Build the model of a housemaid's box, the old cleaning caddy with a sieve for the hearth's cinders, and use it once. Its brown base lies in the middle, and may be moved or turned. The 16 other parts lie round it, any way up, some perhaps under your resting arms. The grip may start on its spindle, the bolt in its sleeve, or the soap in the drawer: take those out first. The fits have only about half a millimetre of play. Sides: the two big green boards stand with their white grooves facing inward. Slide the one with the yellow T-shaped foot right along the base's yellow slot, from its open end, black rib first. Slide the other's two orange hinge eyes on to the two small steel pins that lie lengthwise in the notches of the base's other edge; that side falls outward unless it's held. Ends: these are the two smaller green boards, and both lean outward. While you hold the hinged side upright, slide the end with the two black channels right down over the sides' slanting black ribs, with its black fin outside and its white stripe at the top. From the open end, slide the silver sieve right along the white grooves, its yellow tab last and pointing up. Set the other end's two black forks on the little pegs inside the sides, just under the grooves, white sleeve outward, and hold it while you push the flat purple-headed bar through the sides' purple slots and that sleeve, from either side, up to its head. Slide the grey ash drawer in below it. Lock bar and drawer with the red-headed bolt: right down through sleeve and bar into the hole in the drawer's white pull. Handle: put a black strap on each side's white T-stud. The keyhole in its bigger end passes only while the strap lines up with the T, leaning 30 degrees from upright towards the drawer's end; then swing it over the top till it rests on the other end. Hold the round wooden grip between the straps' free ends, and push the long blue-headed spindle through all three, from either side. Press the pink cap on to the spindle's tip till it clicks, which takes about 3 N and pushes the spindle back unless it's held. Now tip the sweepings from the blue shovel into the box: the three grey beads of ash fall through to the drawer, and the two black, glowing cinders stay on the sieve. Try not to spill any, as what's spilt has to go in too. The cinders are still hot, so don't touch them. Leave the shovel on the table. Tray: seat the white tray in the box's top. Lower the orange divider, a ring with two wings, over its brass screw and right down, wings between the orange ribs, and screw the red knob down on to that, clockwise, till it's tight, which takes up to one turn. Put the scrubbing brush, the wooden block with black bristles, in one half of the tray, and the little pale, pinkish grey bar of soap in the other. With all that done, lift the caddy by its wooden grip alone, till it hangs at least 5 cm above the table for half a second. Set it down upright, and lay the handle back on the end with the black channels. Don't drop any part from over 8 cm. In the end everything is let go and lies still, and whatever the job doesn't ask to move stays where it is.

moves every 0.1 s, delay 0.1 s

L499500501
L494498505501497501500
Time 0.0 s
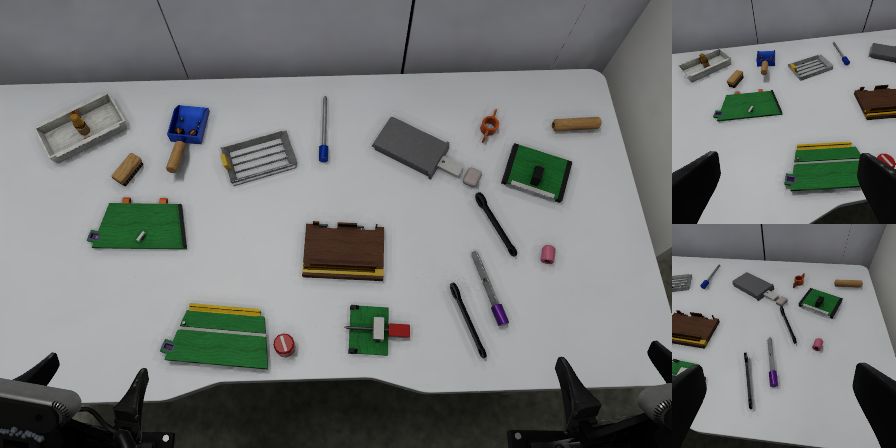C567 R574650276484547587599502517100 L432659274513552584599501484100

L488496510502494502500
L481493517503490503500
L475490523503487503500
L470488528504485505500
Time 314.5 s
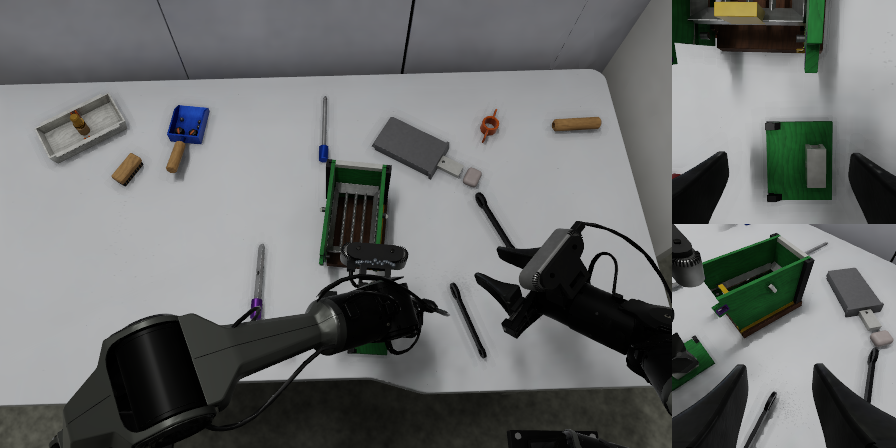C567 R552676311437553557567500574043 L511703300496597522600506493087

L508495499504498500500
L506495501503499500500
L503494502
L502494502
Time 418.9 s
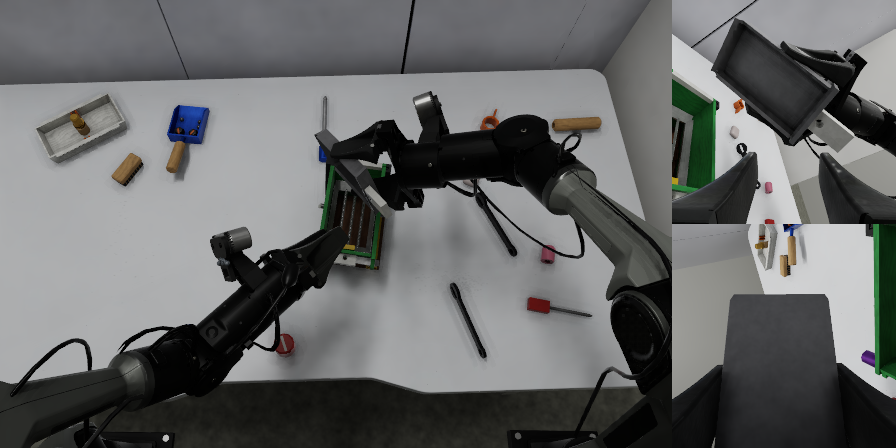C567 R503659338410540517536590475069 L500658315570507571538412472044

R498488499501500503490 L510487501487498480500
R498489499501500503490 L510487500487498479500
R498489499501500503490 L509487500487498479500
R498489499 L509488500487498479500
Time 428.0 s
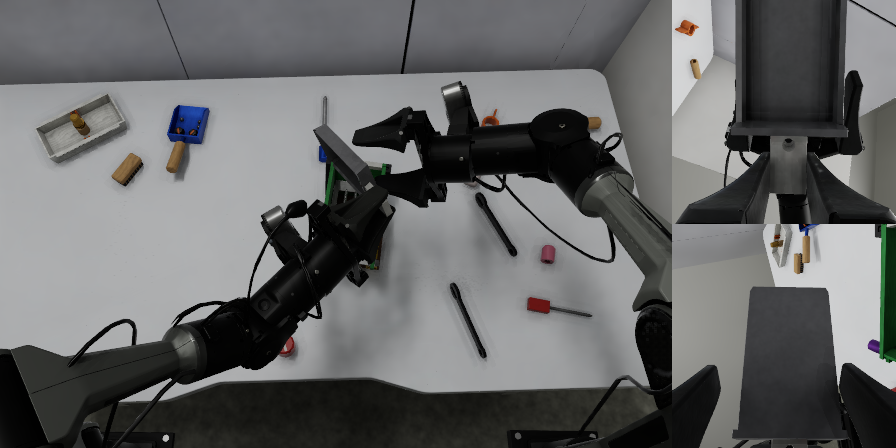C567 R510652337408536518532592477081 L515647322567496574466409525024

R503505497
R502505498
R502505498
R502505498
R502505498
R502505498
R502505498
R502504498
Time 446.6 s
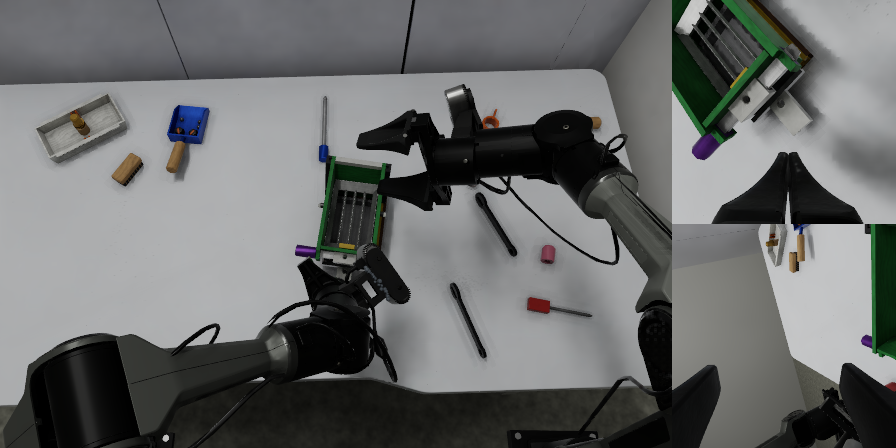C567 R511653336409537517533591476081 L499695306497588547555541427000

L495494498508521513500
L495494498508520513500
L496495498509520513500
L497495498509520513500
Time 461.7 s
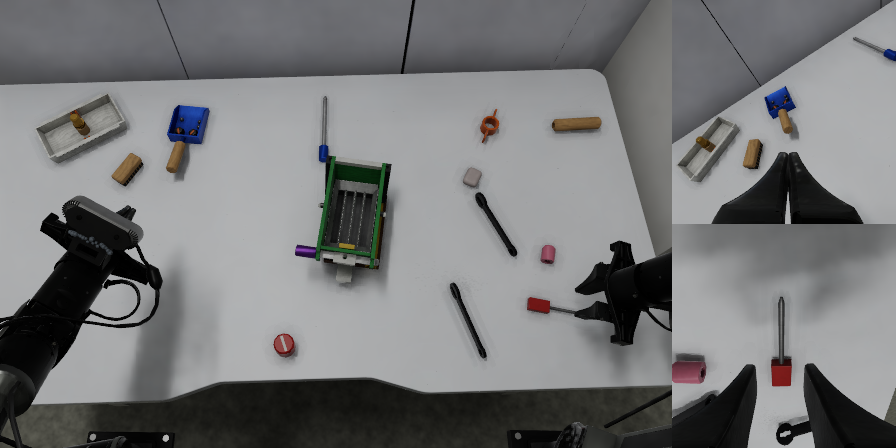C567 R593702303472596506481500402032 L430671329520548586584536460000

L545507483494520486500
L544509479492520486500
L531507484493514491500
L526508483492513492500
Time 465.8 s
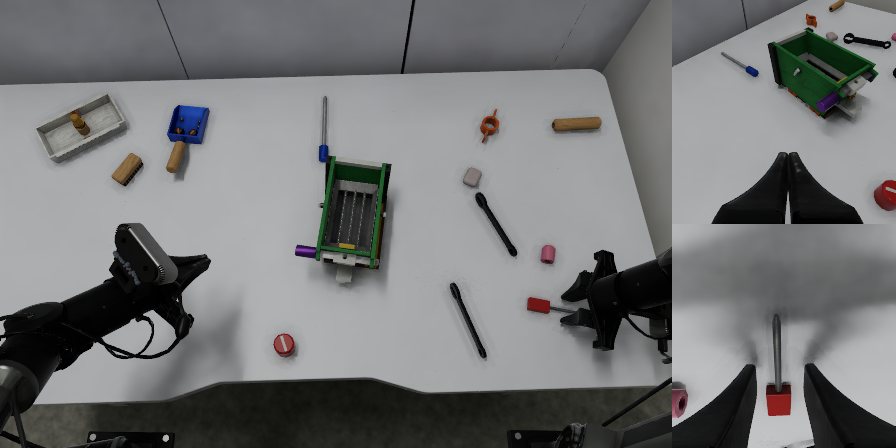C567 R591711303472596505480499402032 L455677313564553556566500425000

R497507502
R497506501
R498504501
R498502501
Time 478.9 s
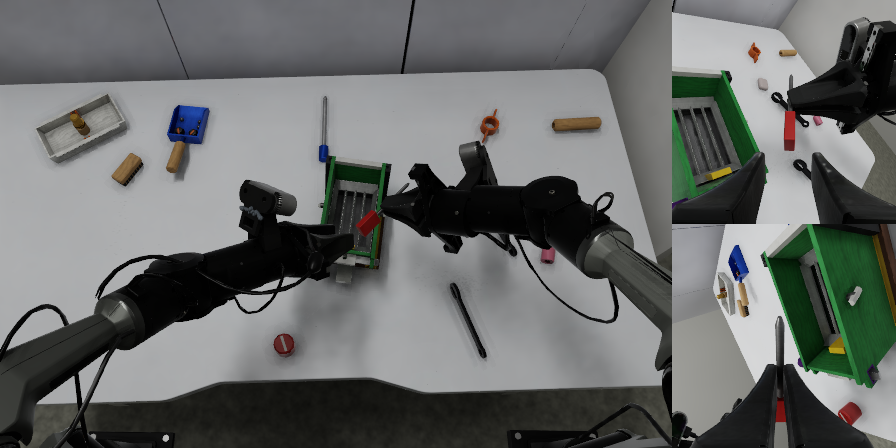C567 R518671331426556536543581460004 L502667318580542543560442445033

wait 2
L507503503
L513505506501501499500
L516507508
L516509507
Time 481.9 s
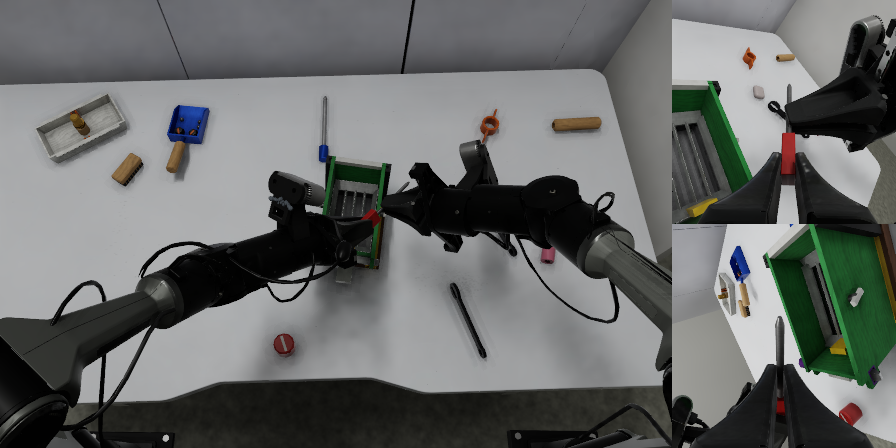C567 R518671331426556536543582461004 L511670323581540544559442444009

L502503498499501500492
L502503499
L502503499
L502503499
L502503499
L502503499
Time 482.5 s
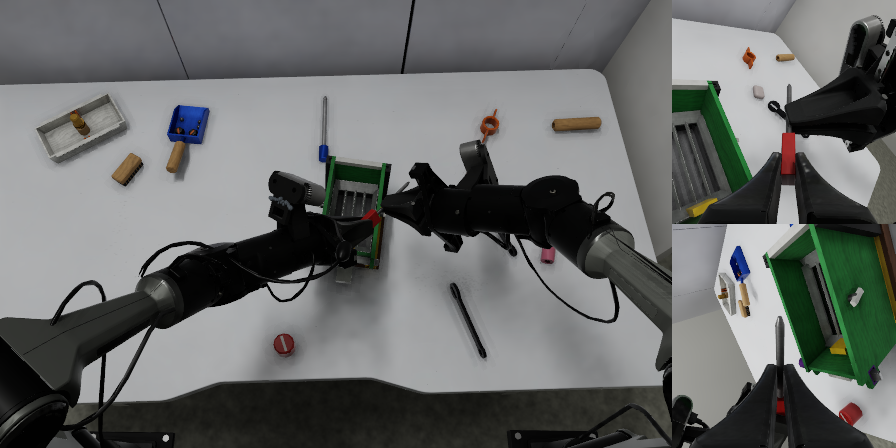C567 R518671331426556536543582461004 L511670323581540544559442444009

L502503499
L502503498
L501503498
L501503498
L501503498
L501503498
L501503498
L501503498
R499500500500500501514 L501503498
R499500500499500501514 L501503498
R499500500500500500510 L501503498
hold
L501499498
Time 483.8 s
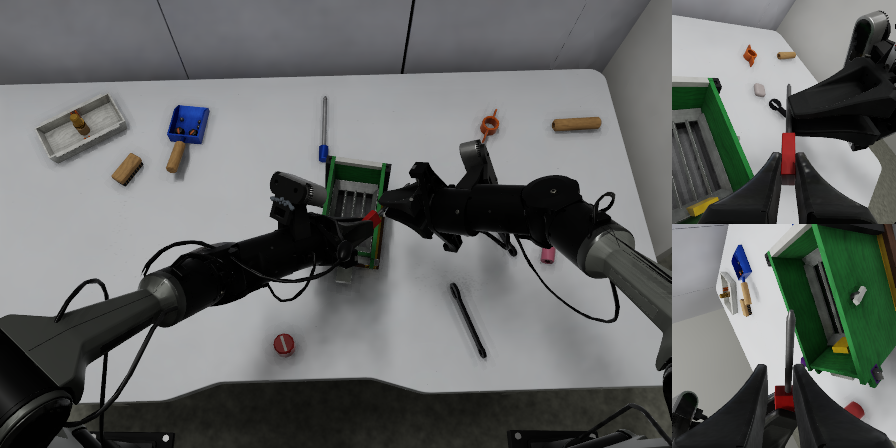C567 R517670331425556536542582461017 L511672324581540543559442444009

L501499498
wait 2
R509496497
R517491493
R523486489499501500500
R526484487
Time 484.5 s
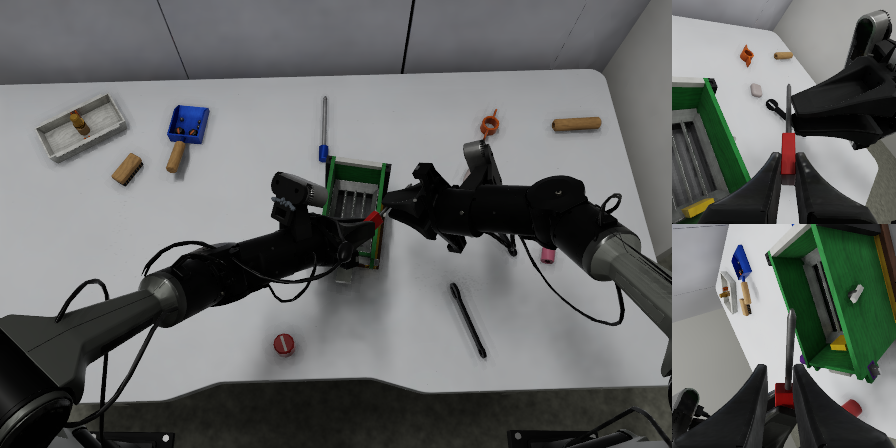C567 R519668330425556536542582461017 L512671323581540543558441443010

R518492490 L498501501
R511499493 L498501501
R505503496 L498501501
R504503497 L498501501
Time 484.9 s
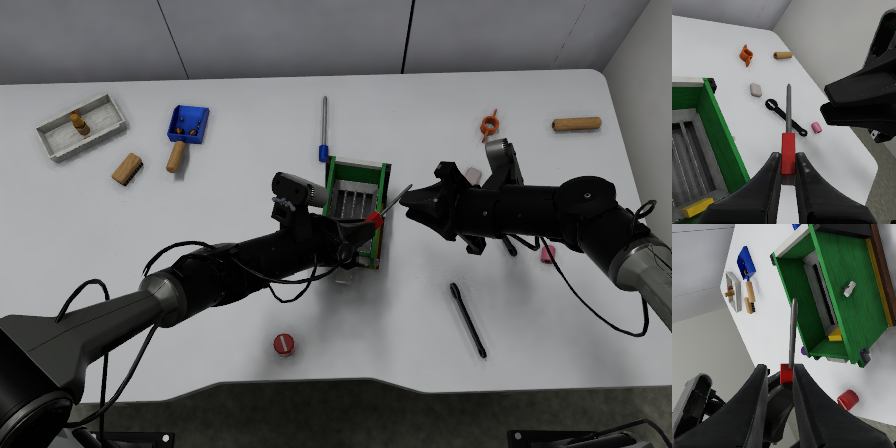C567 R524664328425555537541582461017 L512671323581540542558441443010

R504502497
R504502497
R504503498
R504503498
R504503498
R504503498
R504503498
R504503498
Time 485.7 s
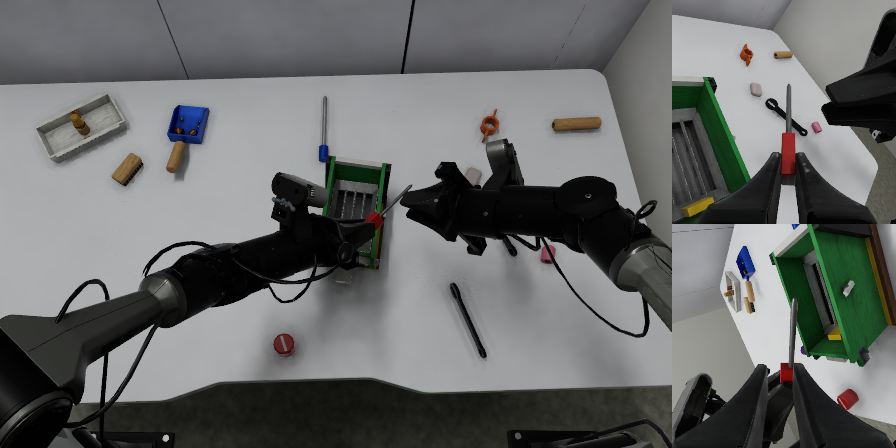C567 R524664328425555537541582461017 L512671323581540542558441443010

R503503498
R501502498
hold
hold
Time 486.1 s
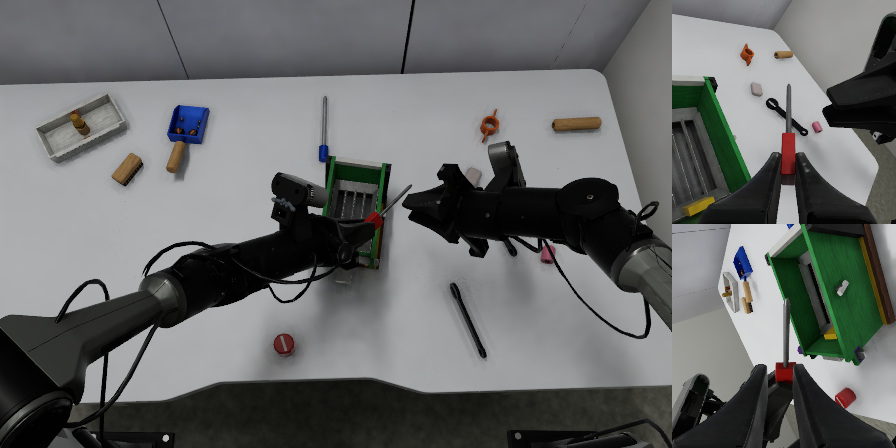C567 R525665327425556536541582460017 L511671323581540542558441444010

hold
L496498511497493499492
L491496522494485499492
L488493529491480498492
L487489533490478497492
L487487530489478496492
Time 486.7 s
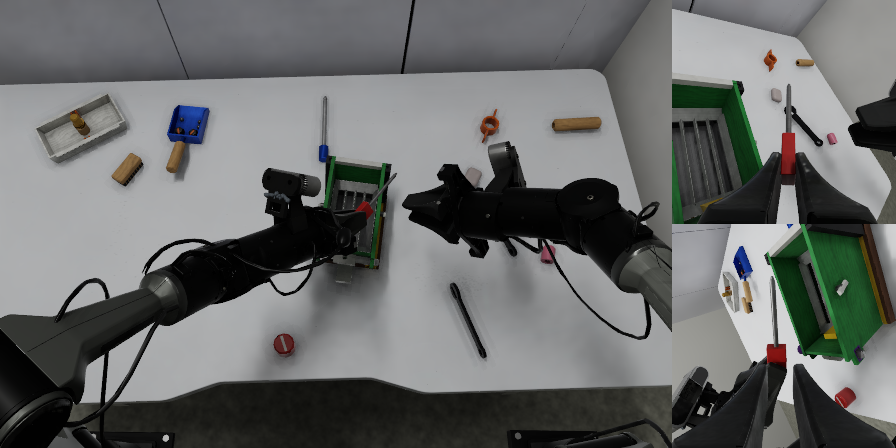C567 R525665327425556536541582460017 L508672328574544551566439457010

L486488528489478495492
L486489524489479495492
L486489522488480494492
L487489518488481494492
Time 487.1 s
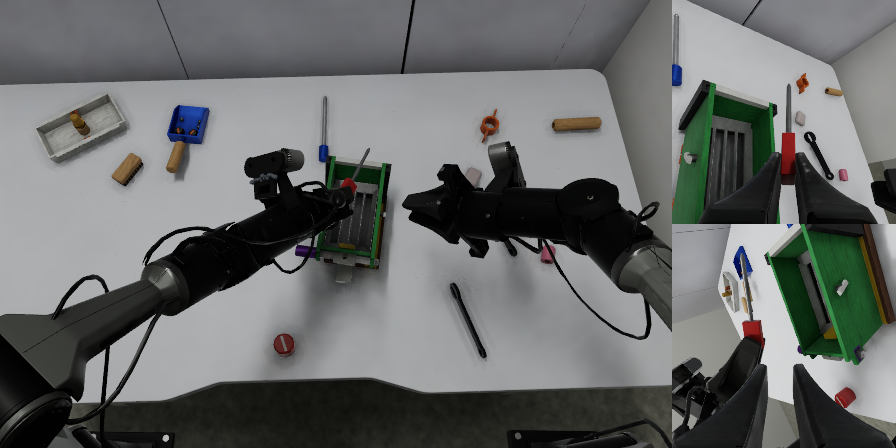C567 R525665327425556536541582460017 L503671336562550561572433482010

L487489516487480493492
L488490513486481493492
L489491510486481493492
L490491507485482492492
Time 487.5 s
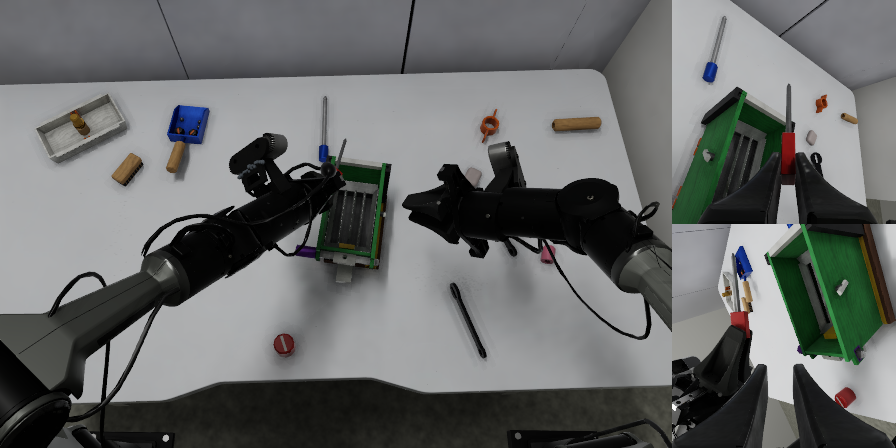C567 R525665327425556536541582460017 L499670340551556565569428508010

L491492504485483492492
L493492501484484492492
L494492499484484492492
L496491496483485491492
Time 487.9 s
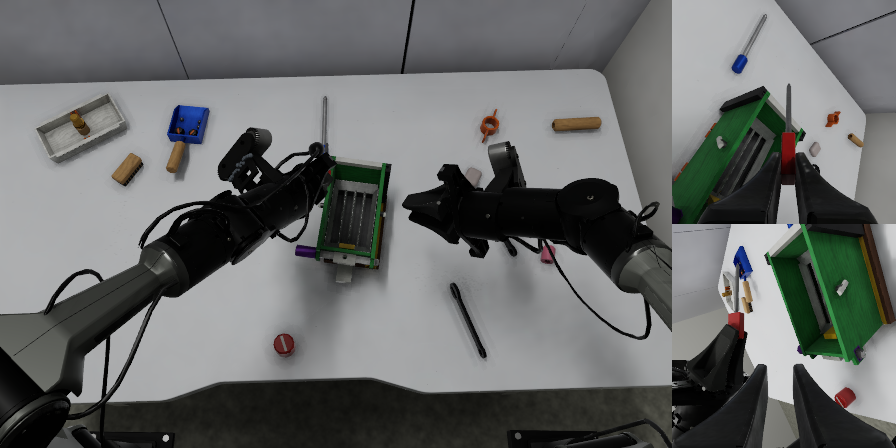C567 R525665327425556536542582460017 L495669341542565563561428533010

L498491494483485491492
L500491490482486491492
L501491488482487491492
L504490485481488491492
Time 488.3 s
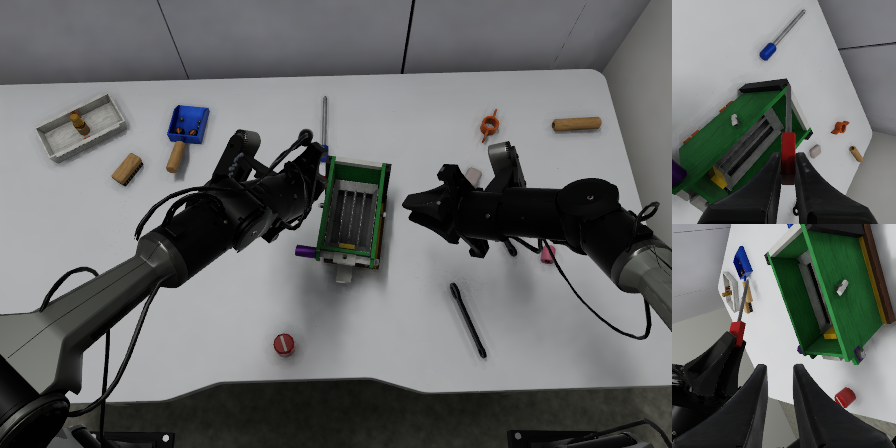C567 R525665327425556536542582460017 L494668338538574556548433557010

L506489483481489490492
L507487480480490490492
L509486478480491490492
L510484476479492490492
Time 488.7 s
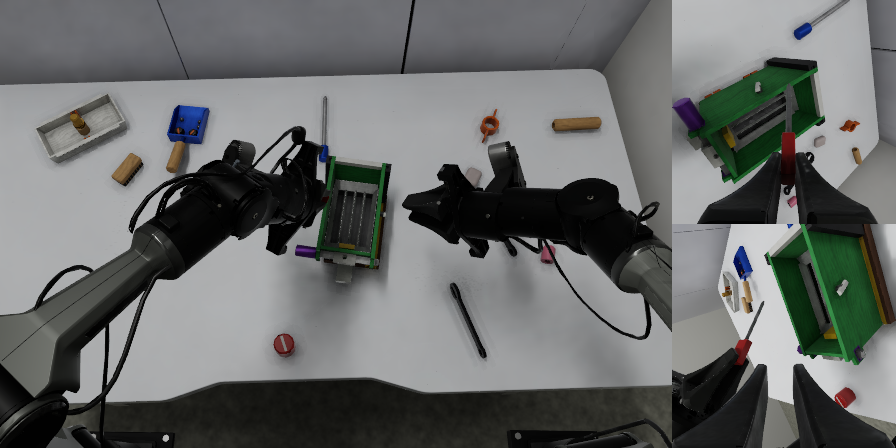C567 R525665327425556536542582460017 L495667332538582544534444576010

L511482474479493490492
L512480472479494490492
L513478469478495491492
L514485468478496491492
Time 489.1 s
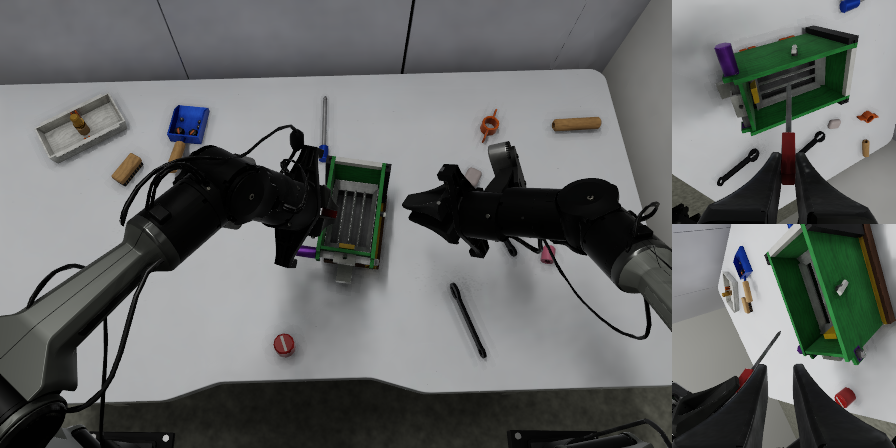C567 R525665327425556536542582460017 L498663323543586527523461589010

L514492468479497491492
L510496478486499494492
L506505489492499496492
L503513496497500498492
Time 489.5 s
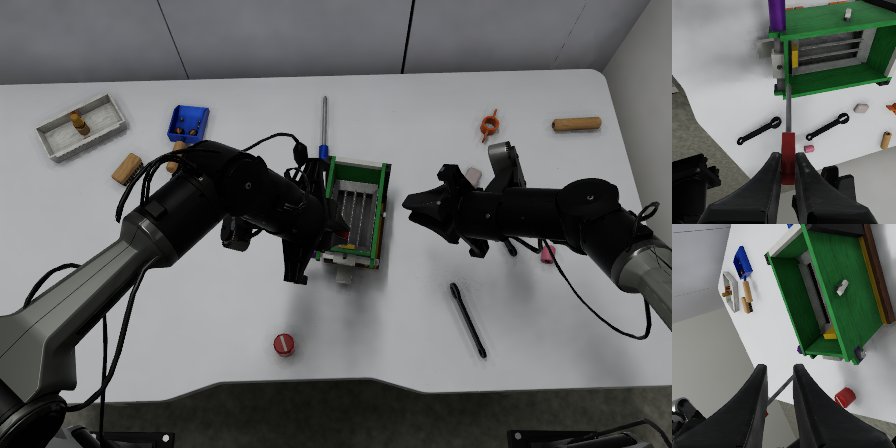C567 R525665327425556536542582460017 L502660315549586512517477596010

L502517499
L502516502
L502513503
L502511503
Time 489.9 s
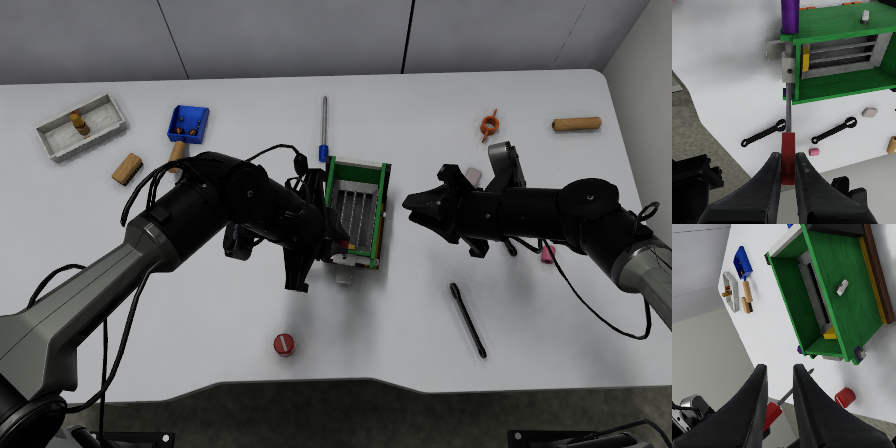C567 R525665327425556536542582460017 L502665314549586510517479596010

L502511503
L503511504
L503511504
L502511504
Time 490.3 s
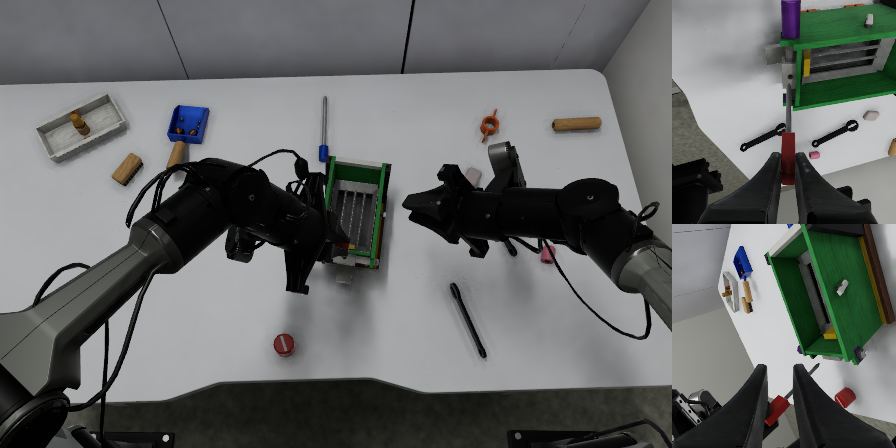C567 R525665327425556536542582460017 L502668314550586510517479596010

L502508503
L502505502
L502503502
L502503502
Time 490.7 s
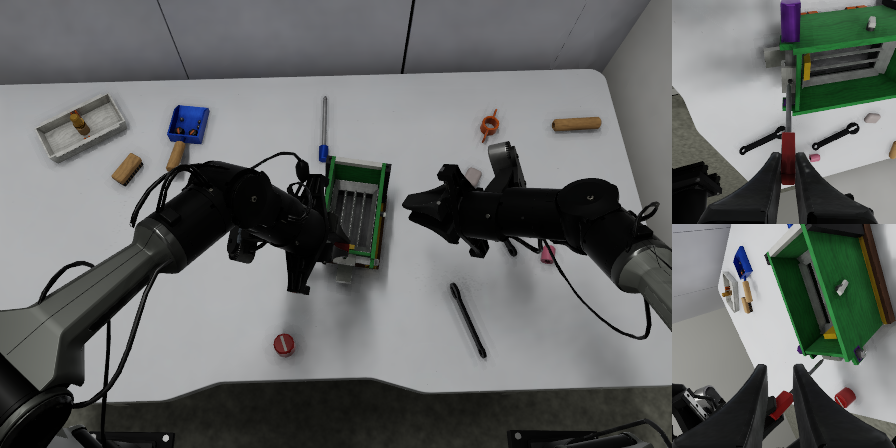C567 R525665327425556536542582460017 L502669314550586510517479596010

L502503502
L502503502
L502503502
L502502502
L501502501
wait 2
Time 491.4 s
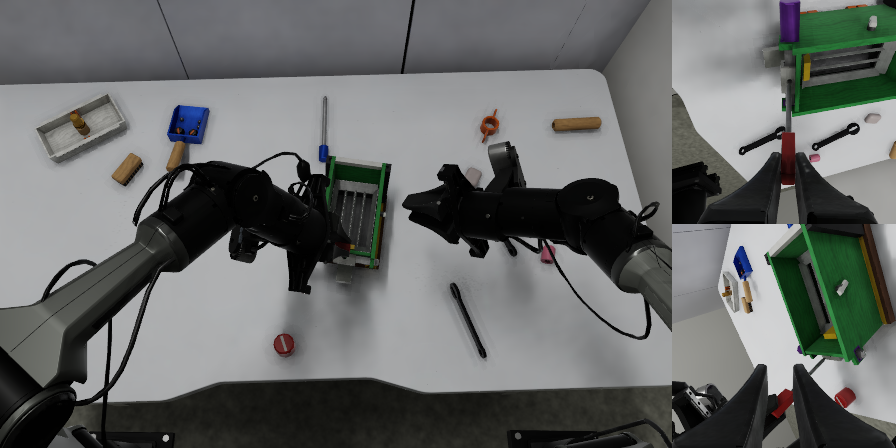C567 R525665327425556536542582460017 L502670315550586510517479596010

hold
L501502501
L501503502499499499492
L501503502
L501502501
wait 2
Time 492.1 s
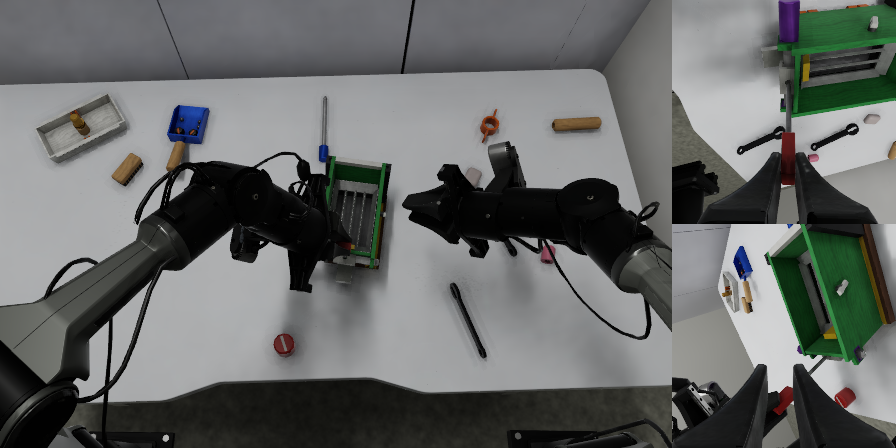C567 R525665327425556536542582460017 L503671315551586510516479597010

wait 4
L500501500
L500502500
L500503501
L500503501
L500503501
L500504501
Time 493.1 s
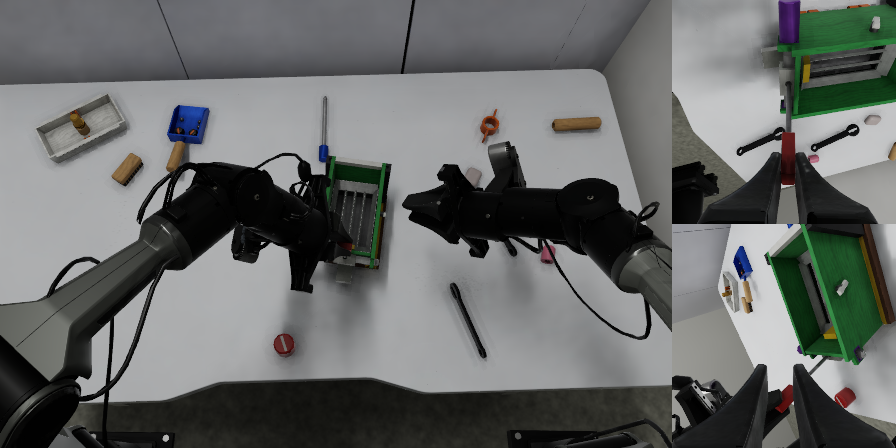C567 R525665327425556536542582460017 L503672315551586510516479597010

L500503501
hold
hold
hold
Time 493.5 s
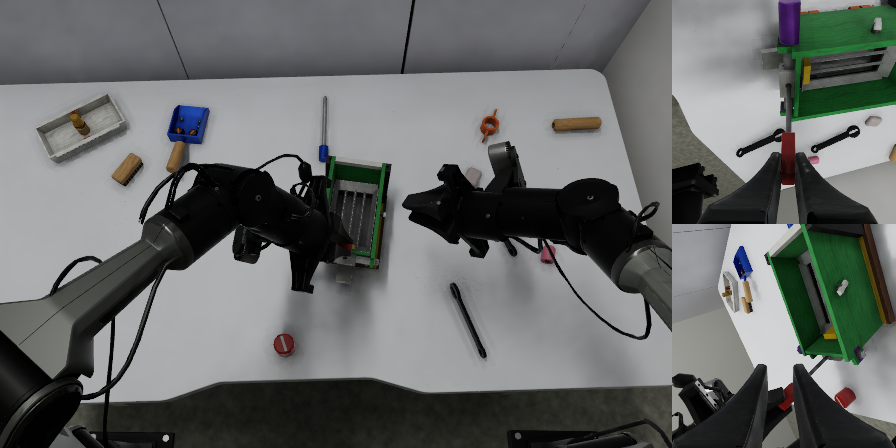C567 R525665327425556536542582460017 L503672316551586510516480597010

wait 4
L499502500500500499492
L500504501
L500506501
L501507502
L500507502
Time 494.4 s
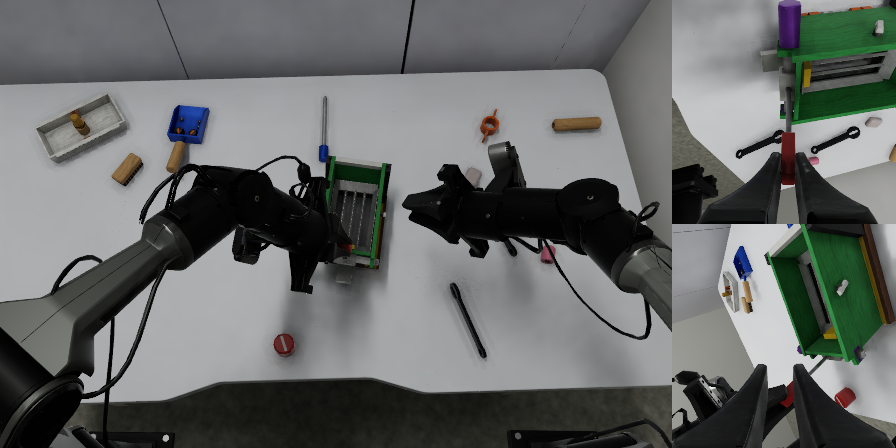C567 R525665327425556536542582460017 L503674316551585510516479597010

L500507502
L500505501
L500502500
L500501500
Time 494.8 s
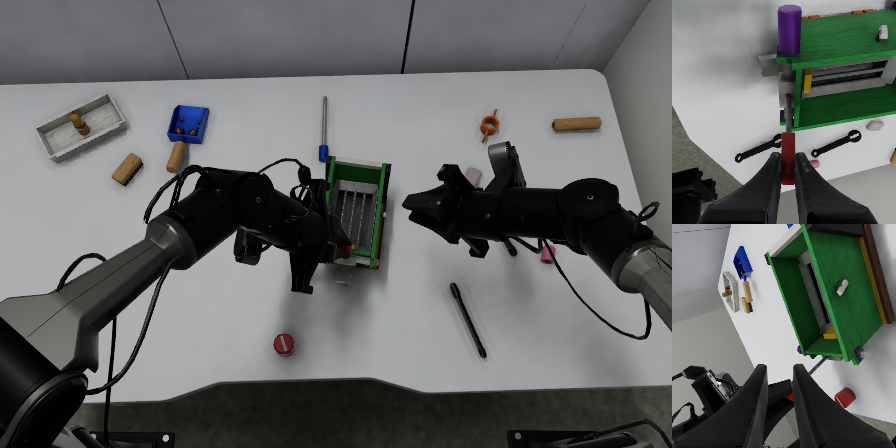C567 R525665327425556536542582460017 L503676316551585510516479597010

hold
hold
L501505501
L501511503
L501516504
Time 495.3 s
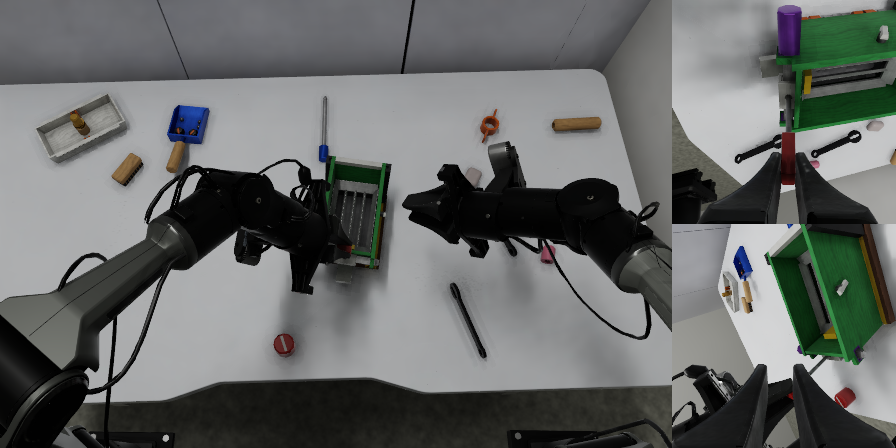C567 R525665327425556536542582460017 L503677317552585510516479597010

L501517504
L501517504
L501515503
L500510503
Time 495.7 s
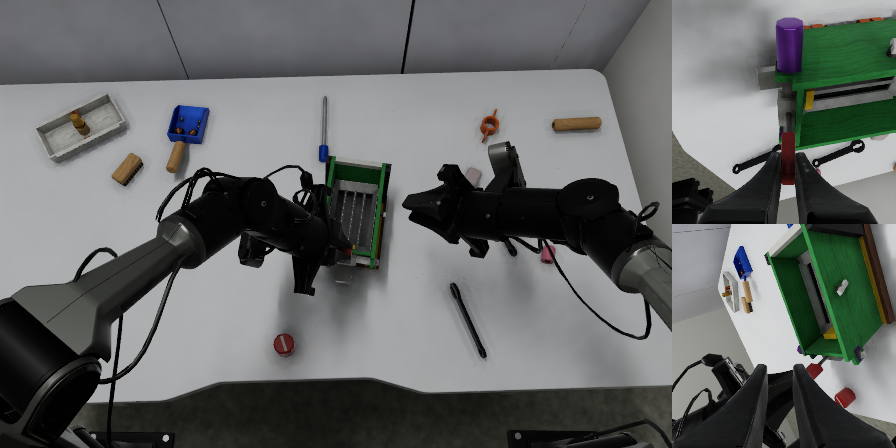C567 R525665327425556536542582460017 L503683318551585510516480597010

L500509502
L500508502
L501507501
L501507501
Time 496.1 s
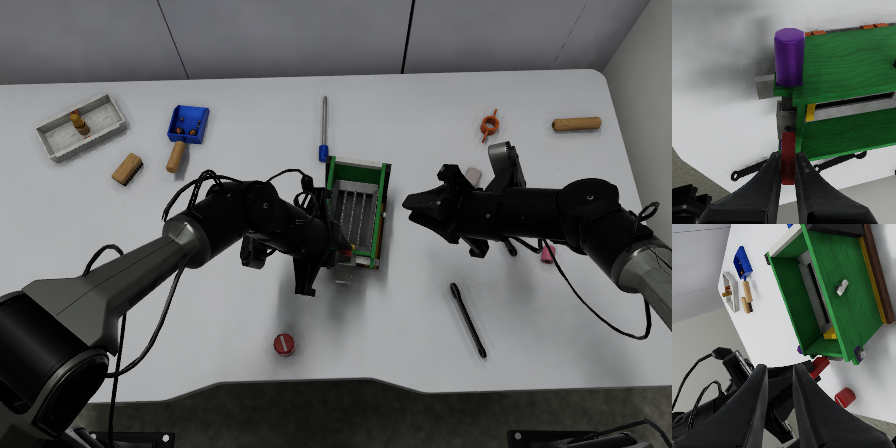C567 R525665327425556536542582460017 L503686318552585510516479597010

L500506502
L500507502
L500507502
L500505501
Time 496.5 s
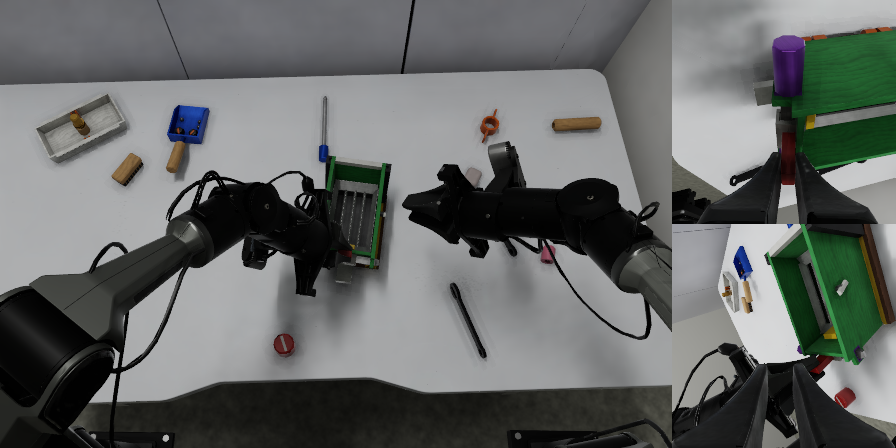C567 R525665327425556536542582460017 L503688319552585510516479597010

L500503500
L500503500
L500503500
L500503500
L500503500
L500503500
L500503500
L500503501
L500503501
L500503501
L500502501
L500503501
L500503501501500500528
L500503501501500500528
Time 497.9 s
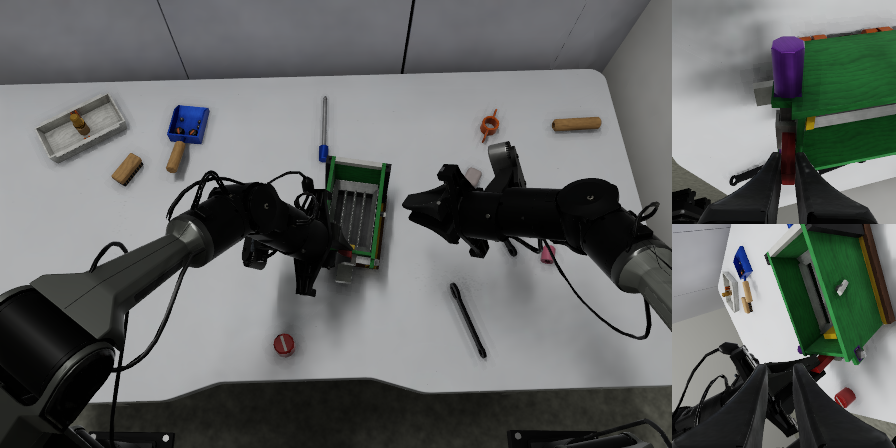C567 R525665327425556536542582460017 L503688319552585510516479597013

L500502500500500500521
L500497499
L501495499
L501496498
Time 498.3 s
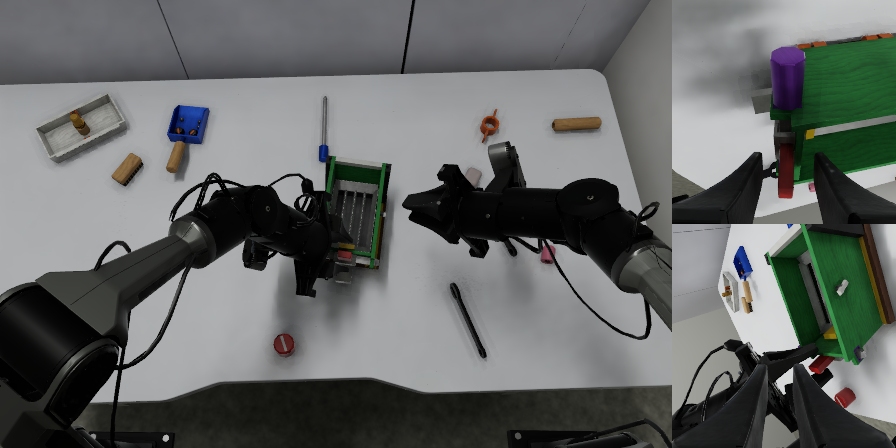C567 R525665327425556536542582460017 L503690320551585511515479596036

L501496498
L501495498
L501495498
L496488497
L492481496
L488474495
L485471494
L489478495
L493486496
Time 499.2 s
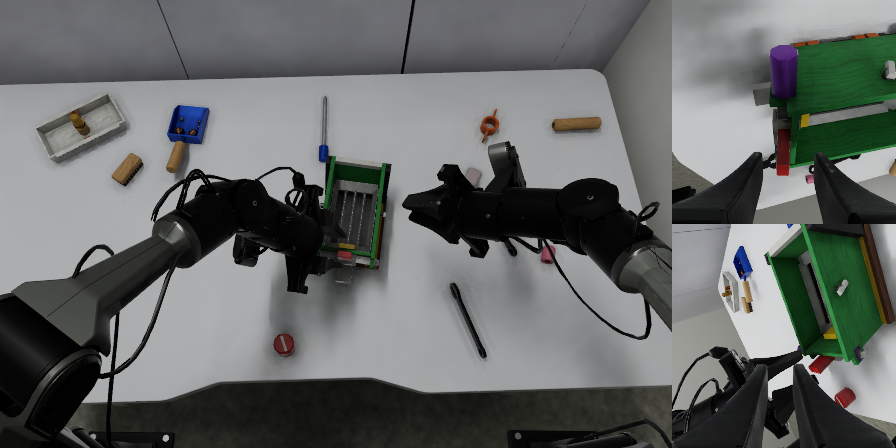C567 R525665327425556536542582460017 L500685319552584511515478596037

L497491497
L498491498
L498491498
L498491498
L498491498
L498491498
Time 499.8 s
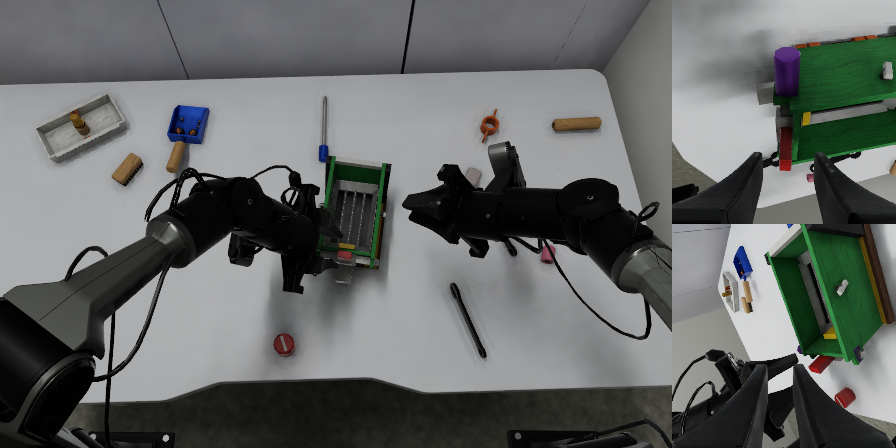C567 R525665327425556536542582460017 L499684319552585511515479597037

L499492499
L500495500
L501497501
L501497501
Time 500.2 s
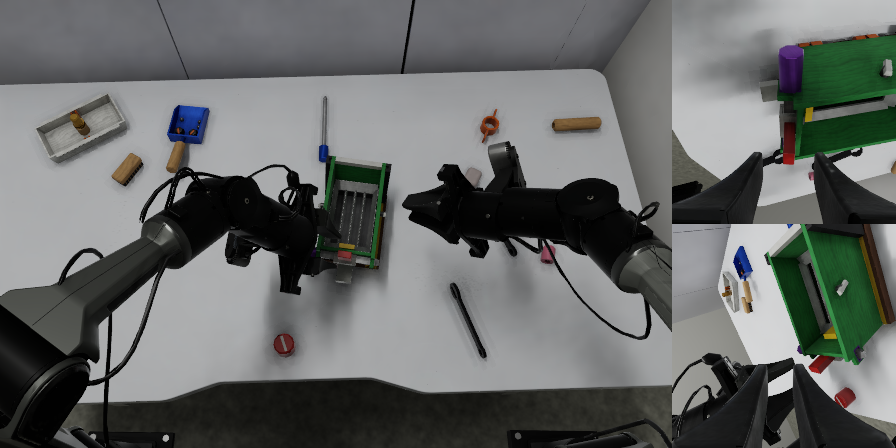C567 R525665327425556536542582460017 L499682318552585510516479597037

L501497501
L501498502
L501498502
L501498501
L501497501
L501498501
L501498501
L501498501
L490480502502502501481
L479463503503503502481
L480467512508508504490
L487481521511512507500
